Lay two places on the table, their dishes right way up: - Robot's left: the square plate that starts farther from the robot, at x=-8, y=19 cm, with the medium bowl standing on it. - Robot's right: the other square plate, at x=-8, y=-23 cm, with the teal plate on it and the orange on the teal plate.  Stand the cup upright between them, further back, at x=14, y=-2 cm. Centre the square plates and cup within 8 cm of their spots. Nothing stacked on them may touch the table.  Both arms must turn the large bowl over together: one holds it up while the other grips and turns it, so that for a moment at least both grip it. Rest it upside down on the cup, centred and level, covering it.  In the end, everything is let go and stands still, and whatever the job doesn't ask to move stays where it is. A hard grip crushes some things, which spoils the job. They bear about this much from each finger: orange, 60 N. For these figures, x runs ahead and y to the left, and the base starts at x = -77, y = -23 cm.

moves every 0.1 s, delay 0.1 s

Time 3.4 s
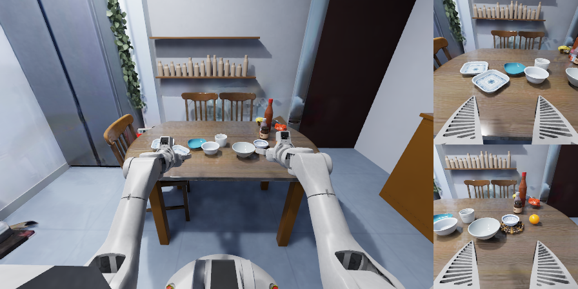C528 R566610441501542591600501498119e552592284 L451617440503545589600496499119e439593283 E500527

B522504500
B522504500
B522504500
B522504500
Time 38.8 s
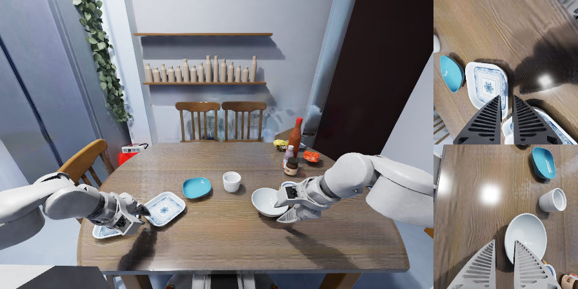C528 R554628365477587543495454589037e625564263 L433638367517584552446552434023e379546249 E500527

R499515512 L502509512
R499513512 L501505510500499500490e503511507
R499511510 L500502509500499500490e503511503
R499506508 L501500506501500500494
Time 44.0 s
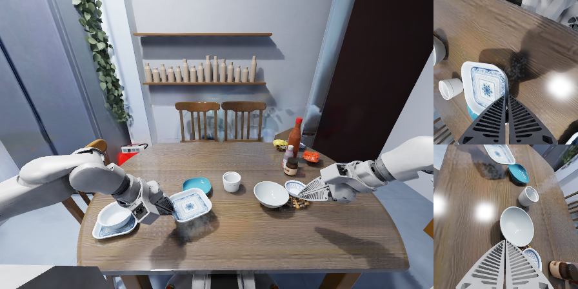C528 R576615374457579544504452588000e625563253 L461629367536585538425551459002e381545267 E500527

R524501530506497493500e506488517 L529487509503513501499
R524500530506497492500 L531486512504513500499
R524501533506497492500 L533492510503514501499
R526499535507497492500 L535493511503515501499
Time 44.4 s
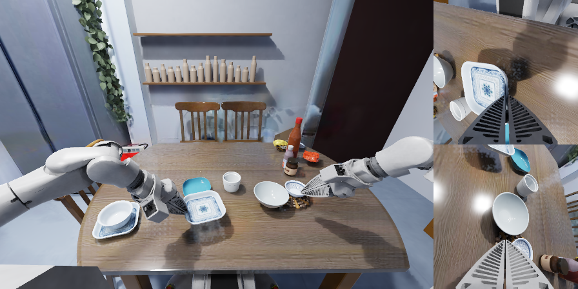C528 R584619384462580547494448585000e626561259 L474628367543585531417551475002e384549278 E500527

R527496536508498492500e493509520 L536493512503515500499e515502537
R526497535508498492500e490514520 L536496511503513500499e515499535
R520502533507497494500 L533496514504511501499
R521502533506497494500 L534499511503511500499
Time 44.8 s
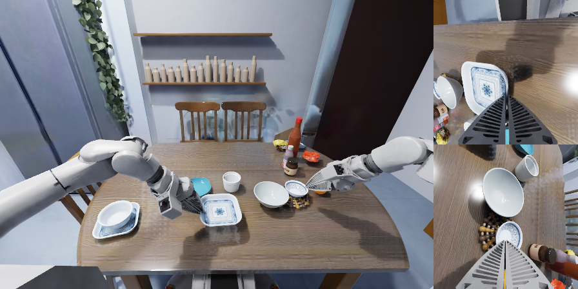C528 R594622396469580552485442580000e624563267 L489628369548585524414550492002e391553290 E500527

R522503533507497493500 L531507509502507500499
R521505534508497493500 L528514508502503500499
R519509530506498494500 L526517505e513506514
R513510525505498496500 L518516504e509501510
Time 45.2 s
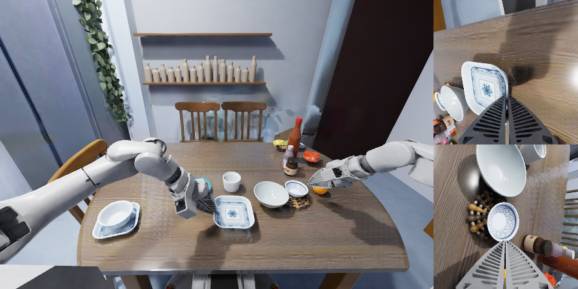C528 R603628407475579557475438575000e621566274 L501635370549585520414550499002e397556297 E500527

R508511522504499497500 L508512508
R502515515502499498500 L503510506
R497515512 L501508503
R497508508 L499506502
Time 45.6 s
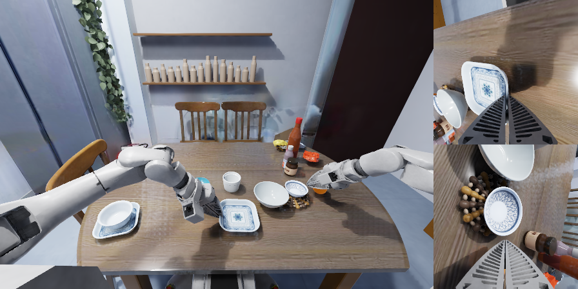C528 R604635412476578558472437573000e617568278 L503638372549584522414551500002e399557299 E500527

R496505505 L499505501
R496507504 L499504501
R497506503 L499504501
R497502502 L499503501
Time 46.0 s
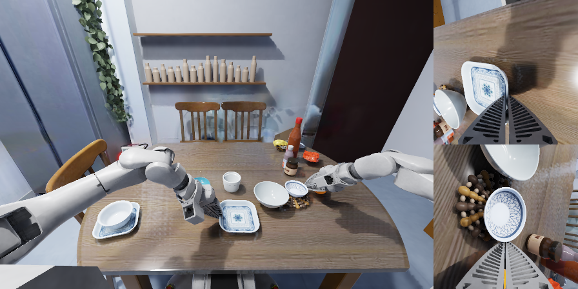C528 R602638413476578558472437572000e616570279 L503639372549584522414551499002e400558299 E500527

R497500501 L499503501
R495500500 L499502501
R495500499 L499502501
R496499499
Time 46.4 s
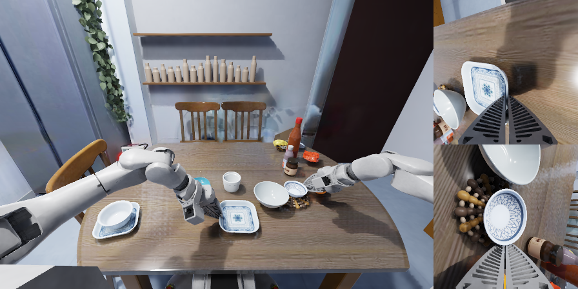C528 R600638412476577558472437572000e616570279 L503639372549584522414551499002e400558299 E500527

R497498500 Le499495503
R499498500 Le499495503
R499498500 L499496504
R501498501 L500498501
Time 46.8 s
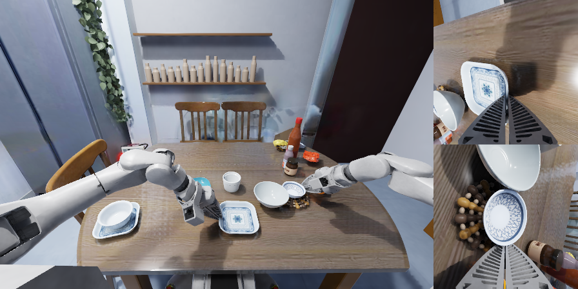C528 R597638411476577558472437572000e616571278 L503640372549584522414550499002e399557300 E500527

R502498501
R503497502
R503497502
R503497502
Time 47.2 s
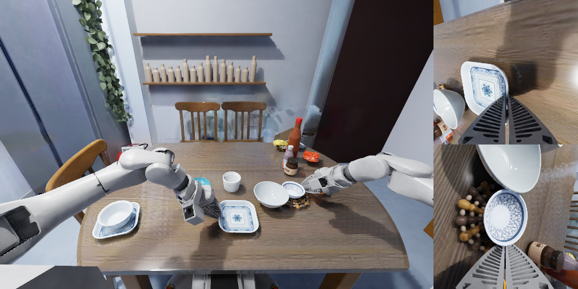C528 R597638411476578558472437572000e616571277 L503640372549584522414550499002e399557300 E500527

R503497502
R502499501
R502499501
hold
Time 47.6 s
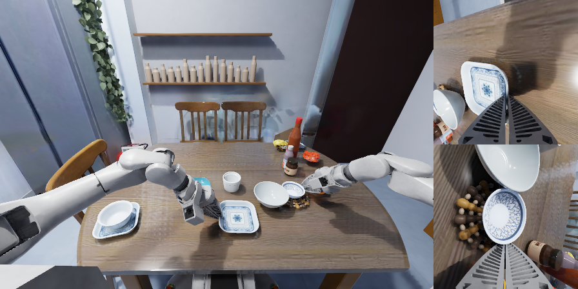C528 R598638412476577559472437572000e616571277 L503640372549584522414550499002e399557300 E500527

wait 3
R503492501 L500500500500500500517
R505484501 L500499500500500500517
R499472498500501501538 L497495501500500500513
R494465495499502501538 L493490502
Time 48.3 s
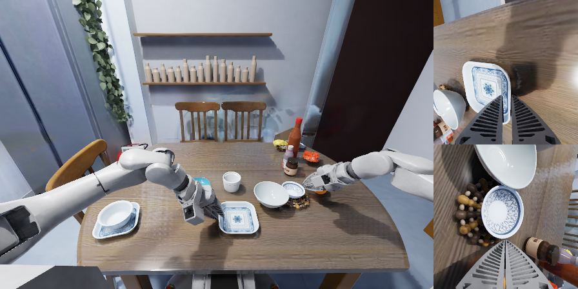C528 R599631412477577559473436572012e617569277 L503639372549584522414551499016e399556300 E500527

R494476493498501501526 L492491502
R487483488497501501505 L487489506500499501508
R479483482497503502500 L482486509500499501508
R482489484497502502500 L484488509500499501505
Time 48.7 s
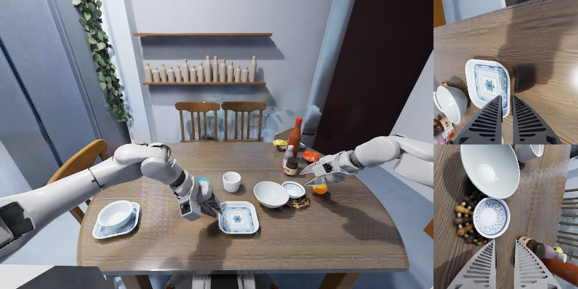C528 R595620408478578558477438575037e620567275 L499634374549584522414551498022e397554299 E500527

R480500480496502502500 L480494514500498501500
R475500477496503502500 L474495521500496501500
R470503473495503502500 L470495524500496501500
R470504473495503502500 L470497525500496501500
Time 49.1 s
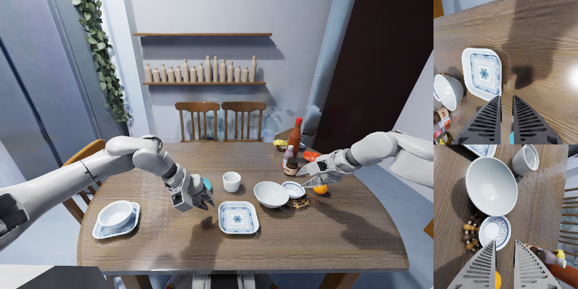C528 R586620400478581555481442579037e622566271 L490632380547585524414550494023e396550300 E500527

R470503474495503503500e506495491 L470498526500496501500
R469503473495503503500e506493492 L471498525500496501500
R471504473496503502500 L471499525500496501500
R470505472495502502500 L471500526501496501500
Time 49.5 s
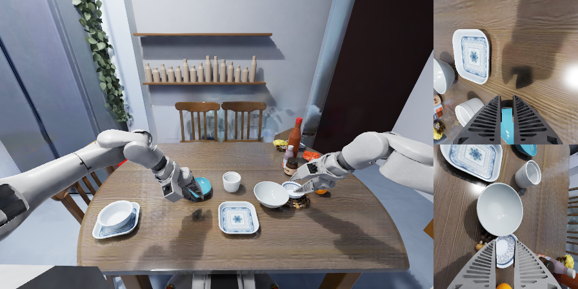C528 R575619390478583551487445583037e623566268 L479632390545585526414549488023e395547302 E500527

R470504472495503503500 L470500526501496502500
R471505475495503503500 L470500525500496502500
R474507477495502502500e502496502 L473500523500496501500
R478505483497502502500e504493504 L477501520500497501500
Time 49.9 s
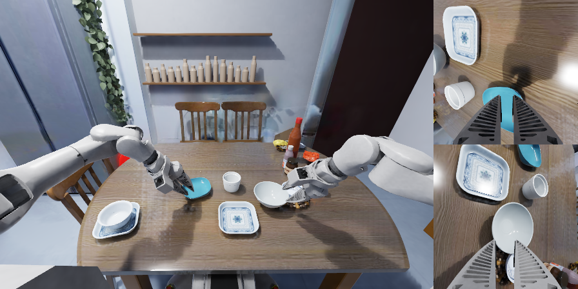C528 R564622379477586546492452587037e622566267 L468631400543586529414549483023e397544305 E500527

R485500490499502501500 L481501515
R489502492 L485500512500499501500
R493503496499500501500 L488501510500498501500
R495505496 L490502507
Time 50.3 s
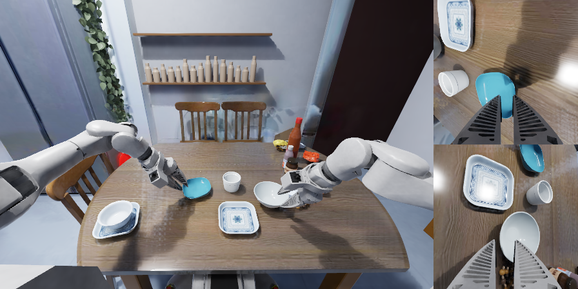C528 R560622376477586545494452588037e623565268 L462631406541586531415548480023e398542307 E500527

R496504497e503494503 L491502505
R496504497e504493503 L492501504
R498501499499501500500 L494501503499500501500
R497501499 L495502503
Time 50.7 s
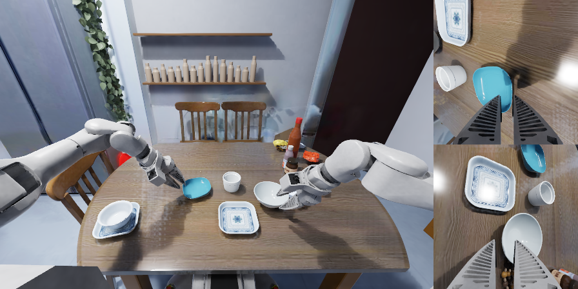C528 R560623376478587545495453588037e624564268 L459631408541586531415548479023e399541308 E500527

R497500499 L494502503500499501500
R497501499 L493502503
R498502499 L494502503
R498502499 L495502502
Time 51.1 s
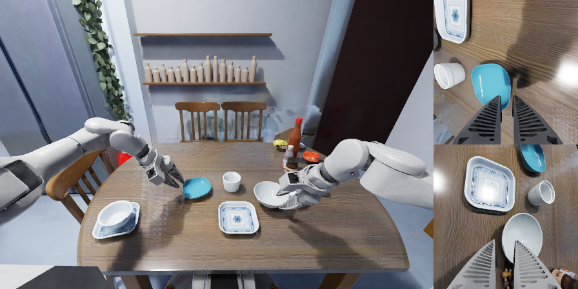C528 R559623376478587544496454588037e623564269 L457632409540586531415548478023e399540309 E500527

L498501500
Re502496500 L498502499
Re503496500 L498502499
L498502499
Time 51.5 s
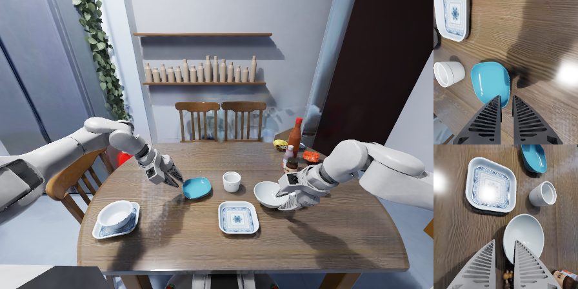C528 R559624376478587544495454588037e624564269 L457631410540586531415548478023e400540309 E500527

L499502499
hold
hold
hold
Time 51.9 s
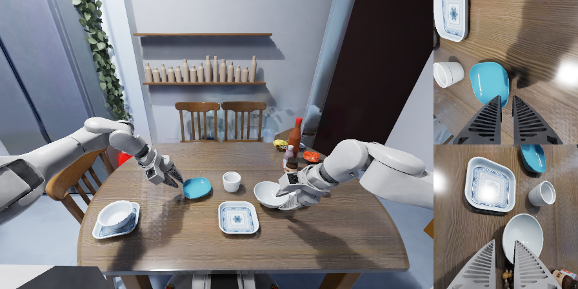C528 R559624376477587544495454589037e624563269 L457632410540586531415547478023e400540310 E500527

hold
R500502501 L501503500
R500505502 L502506500
R500509505 L505512500
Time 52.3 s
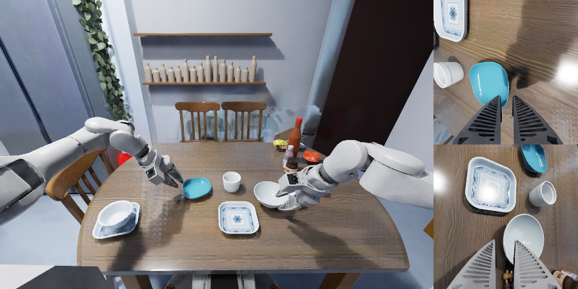C528 R559625375477587544496454589037e623564269 L457632410540586531414547479023e400541310 E500527

R500512508501499500500 L506516501500500501500
R499515510 L507517502
R499517511 L508516503
R499514510 L505512502500500499489
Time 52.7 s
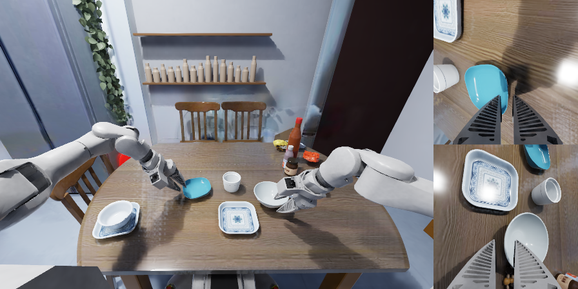C528 R558631378477587544495454589037e622566269 L460639410539587531414546480023e402543311 E500527

R499510510 L504507502500500499489
R500508507 L501504501499500500495
R500505506
R500502503500499500463 L500498501500500500489
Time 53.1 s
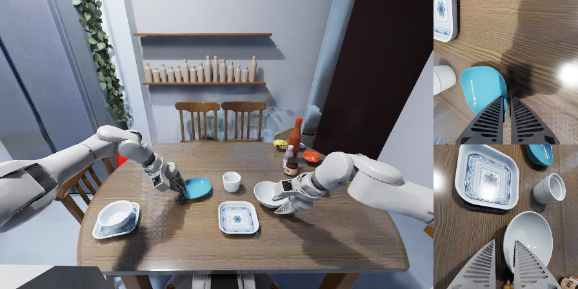C528 R558635381477587544495454589037e620568270 L461641410540587530414546479011e404543312 E500527

R500500502500499500463 L500499501500500500489
R500500501500499500483
hold
hold
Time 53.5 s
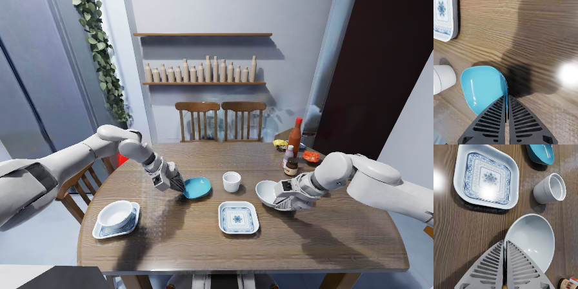C528 R558635381477587544494454588004e620569270 L461641410539587530414546479003e404543312 E500527

hold
R501494501 L500492500
R501489501 L500485500
R501481501 L501476501
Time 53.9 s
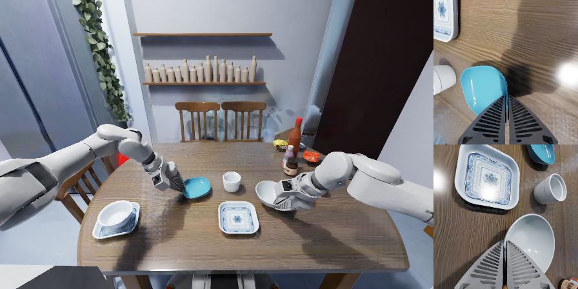C528 R558634380476587543494455589004e620568271 L461639410539587530414546479003e403542312 E500527

R500476502 L501472501
R501478503 L501474502
R501481503e506488506 L500478502
R501488503e505490504 L500486501
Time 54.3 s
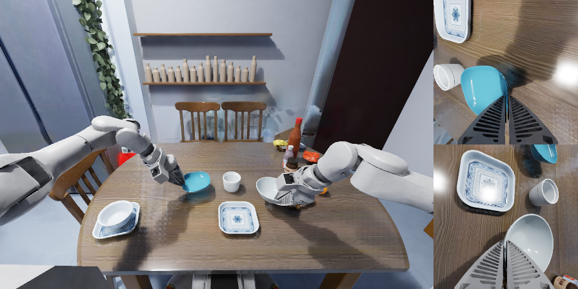C528 R558626380476587543494455589004e622566272 L461630410539587530414546479003e402540312 E500527

R502494503 L501494501
R500498502 L501497501
L501497501
L501497501
L501498501
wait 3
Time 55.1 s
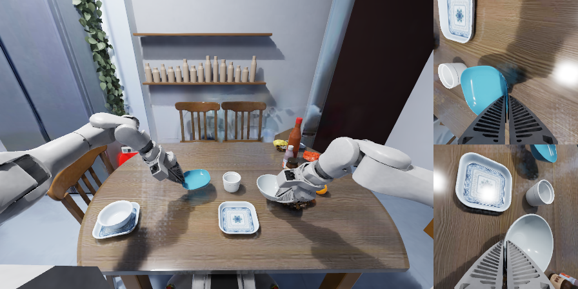C528 R558625381476587544494454589004e622564273 L461628410539587530414546479003e401539311 E500527

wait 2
L503496497
L506492495
L512492488
L518493483
L522498477500501501498
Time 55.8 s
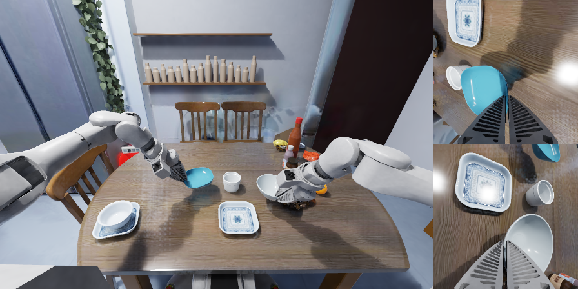C528 R558625381476587544494454589004e622564273 L466623406540587530414547480003e399541309 E500527

L524502475
L525504474499501501498
L526505474
L527503475e495500494
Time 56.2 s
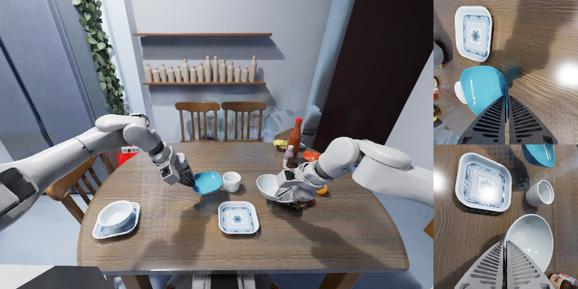C528 R558625381476587544494454588004e622564273 L477623397539587530413546481003e397543305 E500527

L527503474499501500498e495497496
L524500477
L525500477500501501498
L527503473
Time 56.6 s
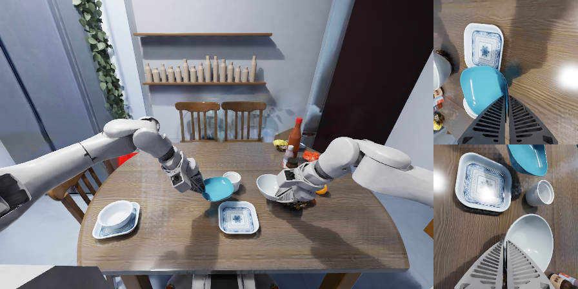C528 R558625381476587544494454588004e622564273 L487623387539587529413545483003e396544304 E500527

L528505473e501499501
L528507473499501500498e502497503
L525500480
L522508482501501501498
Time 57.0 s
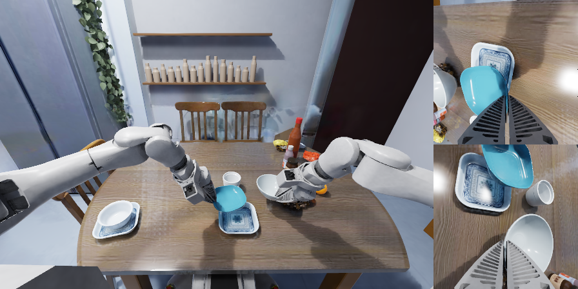C528 R558625381476587544494454588004e622564273 L499624377540588527412545483003e397545304 E500527

L517517484
L512516488e503499504
L507515492e501495504
L502509502
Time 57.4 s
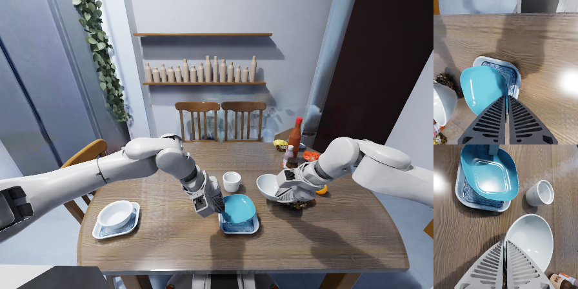C528 R558625381476587544494454588004e622564273 L505631371540588526412544484003e398547305 E500527

L501511501
L502511499
L501511498
L501509499e500496503
